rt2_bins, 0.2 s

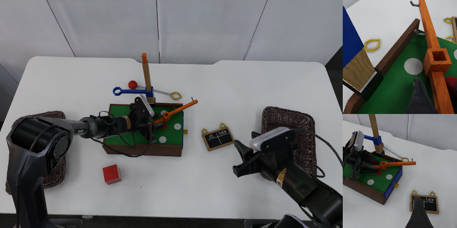R 212 -212 318, 77 35 -53, 41 -91 0, 45. L 383 26 100, 40 -71 -57, -87 -50 1, 39. Camera -20 -15 884, 48 -1 -88, -1 -100 1

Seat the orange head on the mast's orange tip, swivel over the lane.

0 128 128 128 128 128 128 138 128 128 128 128 128 128 153
